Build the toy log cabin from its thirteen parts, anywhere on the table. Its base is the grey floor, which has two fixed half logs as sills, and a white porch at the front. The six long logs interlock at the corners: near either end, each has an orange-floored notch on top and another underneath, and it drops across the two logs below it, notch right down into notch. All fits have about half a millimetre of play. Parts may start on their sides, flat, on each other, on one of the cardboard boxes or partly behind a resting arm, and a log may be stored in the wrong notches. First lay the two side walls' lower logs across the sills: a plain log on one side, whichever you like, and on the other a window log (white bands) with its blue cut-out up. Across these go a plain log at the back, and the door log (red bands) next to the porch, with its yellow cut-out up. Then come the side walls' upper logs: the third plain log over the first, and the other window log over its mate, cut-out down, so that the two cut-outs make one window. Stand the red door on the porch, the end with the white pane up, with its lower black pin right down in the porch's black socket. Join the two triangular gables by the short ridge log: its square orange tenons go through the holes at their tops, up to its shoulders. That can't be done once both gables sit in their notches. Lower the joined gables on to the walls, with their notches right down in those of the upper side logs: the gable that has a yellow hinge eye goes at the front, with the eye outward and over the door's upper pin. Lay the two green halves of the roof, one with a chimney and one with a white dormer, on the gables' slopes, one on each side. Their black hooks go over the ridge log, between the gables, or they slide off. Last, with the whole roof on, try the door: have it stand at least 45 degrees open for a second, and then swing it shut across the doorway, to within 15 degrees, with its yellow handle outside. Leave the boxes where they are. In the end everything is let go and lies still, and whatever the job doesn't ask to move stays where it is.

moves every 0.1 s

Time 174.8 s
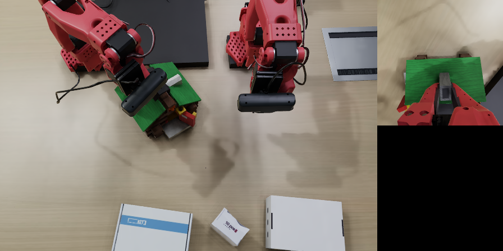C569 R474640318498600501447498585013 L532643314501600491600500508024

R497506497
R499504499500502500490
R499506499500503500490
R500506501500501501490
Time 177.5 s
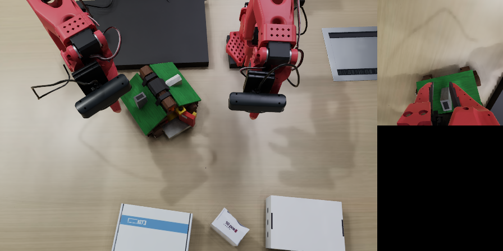C569 R462637313504600493472508596023 L530643313501600492534507594025

R471508495496518498500 L489499499501464503500
R471508497495518498500 L478500497502481502500
R472508500496518498500 L472501497503485501500
R472508501496518498500 L471500499503484501500
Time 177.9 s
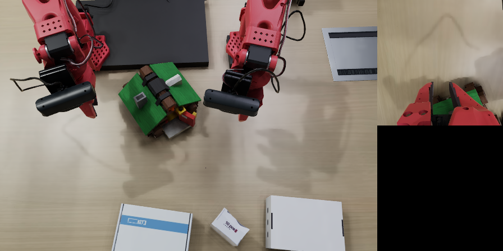C569 R450641312505599485498515599023 L521643312500600496500504600025

R484505501497511499500 L470499502502484501500
R495502501499503500500 L470500504502483500500
L469502507502484500500
L472503509502486499500
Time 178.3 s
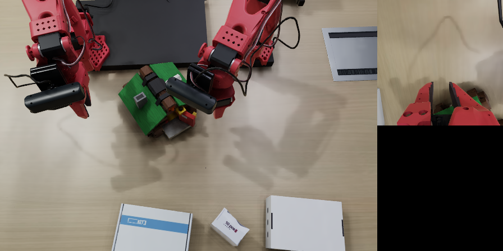C569 R448642312504599484504516599023 L508643314500600499475501597025

L482502507501491499500
L491508504501496499500
L495514503501498499500
L496516503501498499500
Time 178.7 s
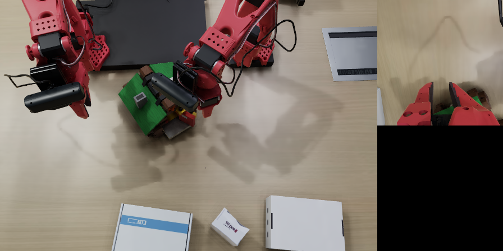C569 R448641312504598483504517599023 L504646315500600499469501595025

L498513503
L499511502
L500509500
L501509501
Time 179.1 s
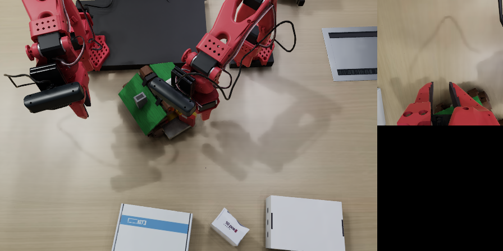C569 R448641312504598483504517598023 L503649315501600499468501595025

L501510501
L501510501
L502509500
L502506501
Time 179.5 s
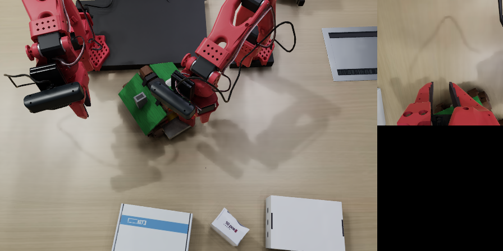C569 R448641312504598483504517598023 L503652314501600500468501595025

L501504502
L501503501
L501502501
L500502501
L500502501
L501502501
